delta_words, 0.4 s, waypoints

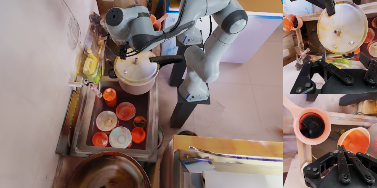R 70 974 1209, -1 94 -35, -1 -35 -94, 3. L -76 774 680, 5 93 37, -13 38 -92, 87. Camera 1211, 1 89 46, 100 -1 0

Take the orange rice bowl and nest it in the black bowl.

R right 29 down 51 away 75 tipaway 3 ccw 4 close 3 L right 2 down 1 tipaway 0
